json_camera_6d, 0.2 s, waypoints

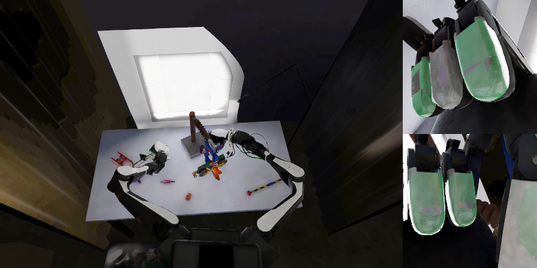R 39 88 1301, -85 51 -13, 49 68 -54, 12, tips 45 95 71, 49 57 76, 24 79 11, 36 79 -5, 51 78 -21. L -280 151 1430, -19 54 82, 8 -82 56, 15, tips 22 -96 66, 22 -52 69, 16 -78 7, 32 -76 -5, 50 -74 -17. Camera 1306, 0 -56 -83
{"right": {"position": [0.039, 0.088, 1.301], "rotation": [0.186, 0.525, 0.831, 0.493, 0.682, -0.541], "gripper": 0.012, "thumb": [0.045, 0.095, 0.071], "index": [0.049, 0.057, 0.076], "middle": [0.024, 0.079, 0.011], "ring": [0.036, 0.079, -0.005], "little": [0.051, 0.078, -0.021]}, "left": {"position": [-0.280, 0.151, 1.430], "rotation": [-0.979, -0.168, -0.114, 0.076, -0.825, 0.560], "gripper": 0.015, "thumb": [0.022, -0.096, 0.066], "index": [0.022, -0.052, 0.069], "middle": [0.016, -0.078, 0.007], "ring": [0.032, -0.076, -0.005], "little": [0.050, -0.074, -0.017]}}

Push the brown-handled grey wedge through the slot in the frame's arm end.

{"right": {"position": [0.041, 0.093, 1.300], "rotation": [0.210, 0.561, 0.801, 0.489, 0.649, -0.582], "gripper": 0.000, "thumb": [0.045, 0.096, 0.071], "index": [0.049, 0.057, 0.076], "middle": [0.024, 0.079, 0.011], "ring": [0.036, 0.079, -0.005], "little": [0.051, 0.078, -0.021]}, "left": {"position": [-0.280, 0.150, 1.430], "rotation": [-0.979, -0.167, -0.114, 0.076, -0.825, 0.560], "gripper": 0.000, "thumb": [0.022, -0.097, 0.066], "index": [0.022, -0.052, 0.069], "middle": [0.016, -0.078, 0.007], "ring": [0.032, -0.076, -0.005], "little": [0.050, -0.074, -0.017]}}
